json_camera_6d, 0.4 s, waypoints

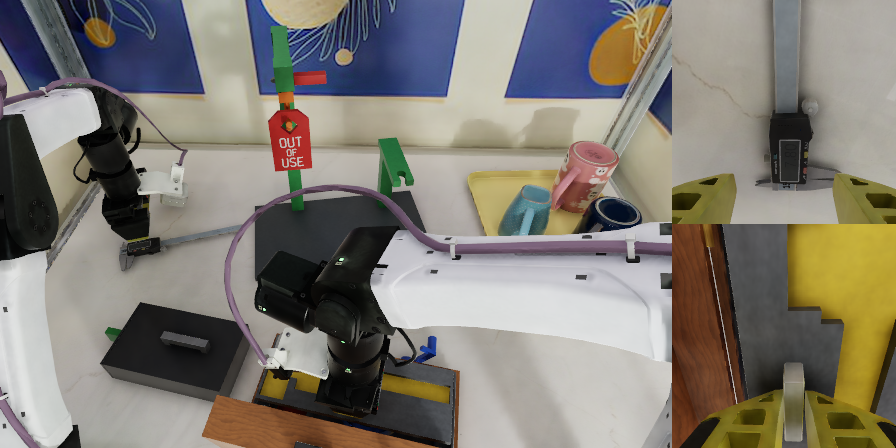R 21 215 531, 1 69 72, 22 -70 67, 9. L -353 3 769, 1 69 72, 28 69 -67, 49. Camera 606, -1 -70 -71
{"right": {"position": [0.021, 0.215, 0.531], "rotation": [-0.975, -0.154, 0.160, 0.222, -0.704, 0.675], "gripper": 0.009}, "left": {"position": [-0.353, 0.003, 0.769], "rotation": [0.961, -0.207, 0.185, 0.278, 0.689, -0.669], "gripper": 0.049}}

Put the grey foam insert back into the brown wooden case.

{"right": {"position": [0.022, 0.217, 0.531], "rotation": [-0.974, -0.153, 0.169, 0.228, -0.703, 0.674], "gripper": 0.000}, "left": {"position": [-0.352, 0.006, 0.769], "rotation": [0.960, -0.211, 0.184, 0.280, 0.685, -0.673], "gripper": 0.047}}
